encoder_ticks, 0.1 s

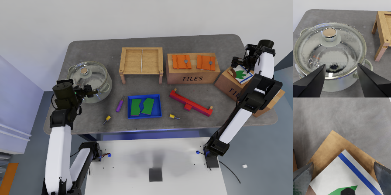R joints -30 118 107 -48 -9 -12, 454 -547 137, 45 -14 -88, -29 -96 0, 84. L joints 4 43 49 -36 0 0, 276 323 261, 84 7 -53, 9 -100 0, 44. Camera -117 22 862, 47 0 -88, -3 -100 -2
1701,3395,3263,1499,1950,1913,84,2093,2533,2606,1641,2043,2045,44

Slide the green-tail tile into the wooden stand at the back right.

1702,3349,3191,1529,1953,1918,85,2093,2533,2606,1641,2043,2045,44
